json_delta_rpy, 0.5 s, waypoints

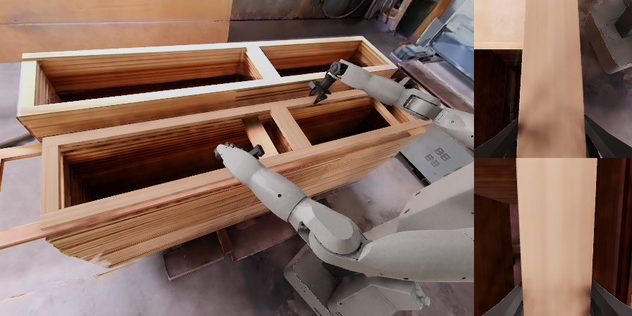R 794 -286 940, 9 26 -96, 94 -34 0, 51. L 682 359 945, -21 -58 -79, -94 35 0, 52. Base. Camera 429 856 1775, 32 -48 -82, -66 -73 17

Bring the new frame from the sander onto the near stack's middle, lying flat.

{"right": {"position": {"x": 0.0, "y": 0.0, "z": -26.0}, "rotation": {"roll": 0.0, "pitch": 0.1, "yaw": -0.3}, "grip": 0.34}, "left": {"position": {"x": -1.3, "y": -1.5, "z": -28.0}, "rotation": {"roll": -0.5, "pitch": -0.6, "yaw": 0.0}, "grip": 0.34}, "base": {"forward": -0.2, "left": 0.1, "turn_left": 0.0}}
